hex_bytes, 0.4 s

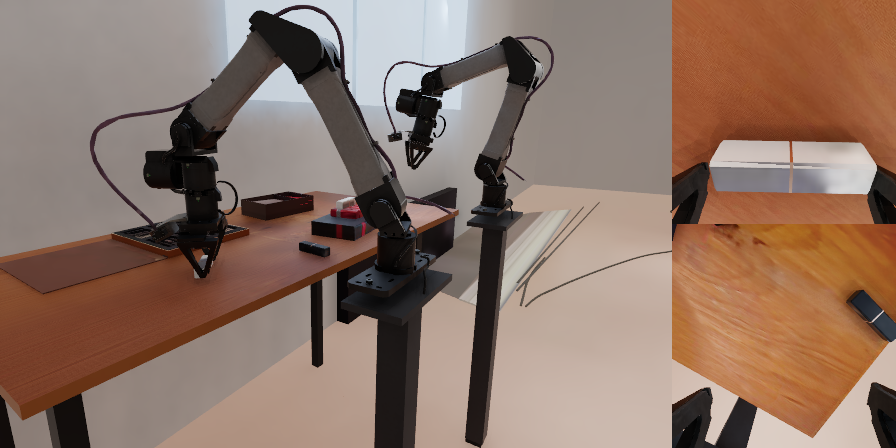R 236 136 1304, -24 97 1, 5 1 100, 89. L -247 267 764, 1 100 0, -12 0 99, 89. Camera 287, 0 24 97, 100 0 0

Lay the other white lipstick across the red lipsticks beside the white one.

8008008008008008000007F58008078047F27FE011
